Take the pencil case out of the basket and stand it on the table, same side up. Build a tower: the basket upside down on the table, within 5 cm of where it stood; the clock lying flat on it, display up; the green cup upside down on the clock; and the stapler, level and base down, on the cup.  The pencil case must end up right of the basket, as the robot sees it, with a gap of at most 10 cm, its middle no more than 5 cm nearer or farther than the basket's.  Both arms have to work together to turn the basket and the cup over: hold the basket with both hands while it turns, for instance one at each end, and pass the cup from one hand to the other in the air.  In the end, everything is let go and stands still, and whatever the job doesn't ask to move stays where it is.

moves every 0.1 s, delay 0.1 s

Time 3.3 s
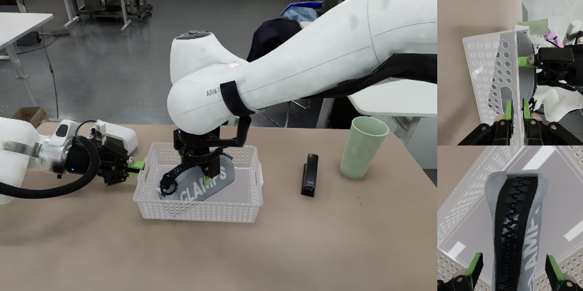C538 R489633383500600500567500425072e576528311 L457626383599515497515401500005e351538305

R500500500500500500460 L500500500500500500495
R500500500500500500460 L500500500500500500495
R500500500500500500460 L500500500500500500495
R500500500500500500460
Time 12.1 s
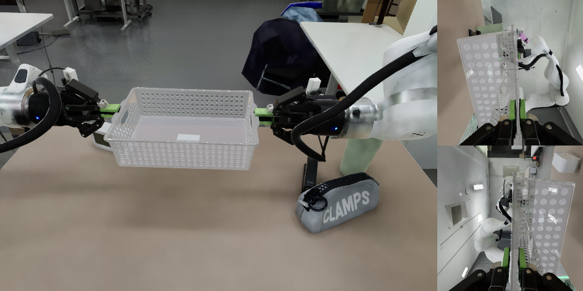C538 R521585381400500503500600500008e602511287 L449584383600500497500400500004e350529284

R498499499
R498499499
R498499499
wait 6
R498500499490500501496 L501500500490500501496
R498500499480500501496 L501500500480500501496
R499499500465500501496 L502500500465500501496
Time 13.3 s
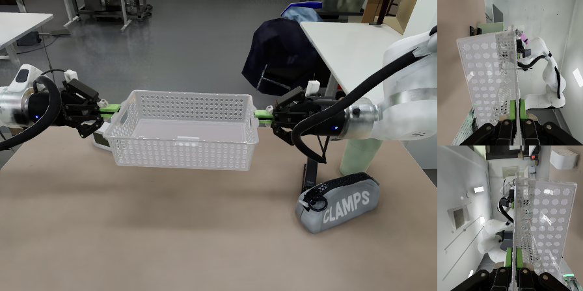C538 R521585381400500503500599489004e602511287 L449584383600500497500401511004e350529284

R499499500453500501496 L502500500453500501496
R499499501450500502496 L502500500450500502496
R498499501450500502496 L501500500450501502496
R498498501450500502496 L501500500450501501496
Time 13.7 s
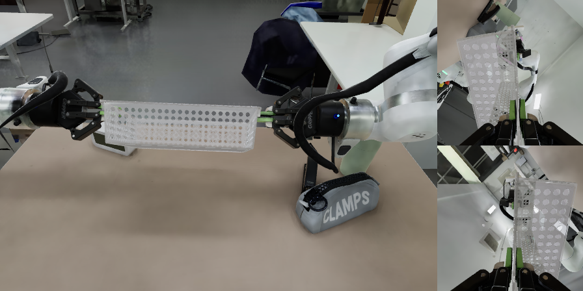C538 R521585381400500503498561421004e602511287 L449584383600500498502439580004e357524285

R498498501450500501496 L501500500450500501496
R499498501450500501496 L502499500450500501496
R499498501449500502496 L502499499450500502496
R499499500449500501496 L502499499450501502496
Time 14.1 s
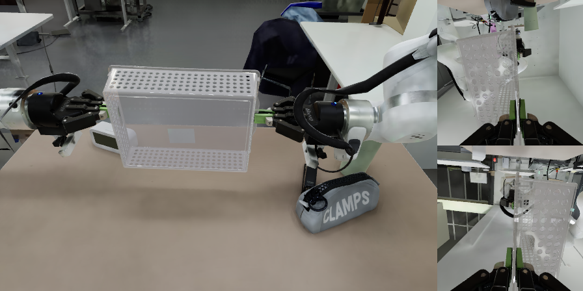C538 R520585381400500502498487401004e601511287 L449584383600500498502513599004e362521285

R499499500449500501496 L502500499450501501496
R499498501450500501496 L502499499450500501496
R499499501449501501496 L502499500450500501496
R499499500449501501496 L502499500450500502496
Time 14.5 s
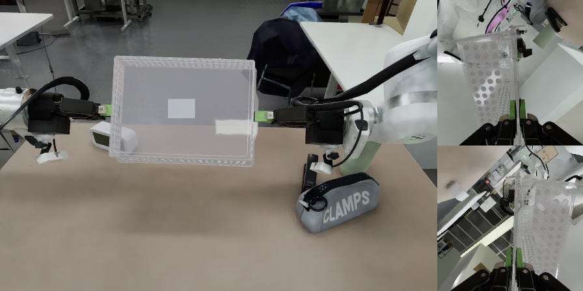C538 R521585381400500502498427432004e602511286 L449585383600500498502573568004e367519286

R499499500450501501496 L502499500450501501496
R498498501459500501496 L501499500460501501496
R498498501470500501496 L501499500470501501496
R499499501485500500496 L502499499485500501496
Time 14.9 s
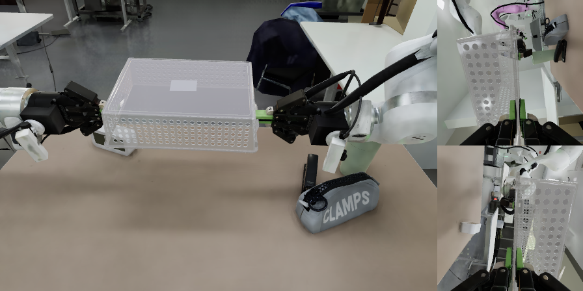C538 R520585381400500503500400492004e602510285 L449584383600500497500600508004e372517286

L502500499
L502501499
L502501499
hold
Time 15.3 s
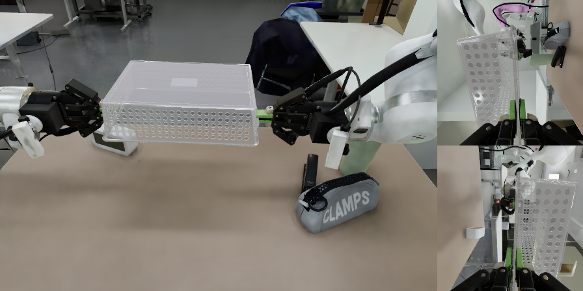C538 R521585381400500503500400500004e602510285 L449584383600500498500600500004e373516285

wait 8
R499500500500500500531
R499500500500500500531
R514500500500500500530
R528499499500500500521
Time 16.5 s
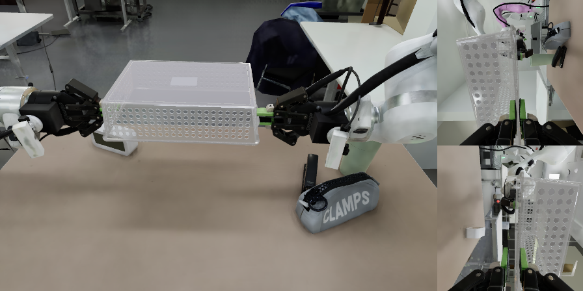C538 R521585381400500503500400500018e603510285 L450584383600500497500600500004e373516286

R544499504513499492513 L500510500500500502496
R548500507525497483500 L499517499500500503496
R542499512532493476500 L504537494500500506496
R538502513537490474500 L508551492500500509496
